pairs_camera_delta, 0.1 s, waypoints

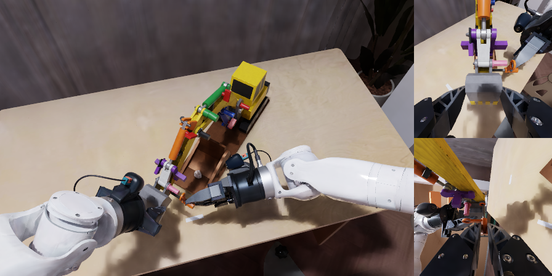R -31 146 714, -97 24 2, 12 42 90, 11. L -123 143 696, 32 2 95, 84 46 -30, 56. Camera 819, 0 -54 -84

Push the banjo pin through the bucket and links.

R: position x=-4 y=-5 z=+0 grip=-11 | L: position x=+2 y=+2 z=-1 rotation rx=-0.1 ry=+0.2 rz=+0.0 grip=-41
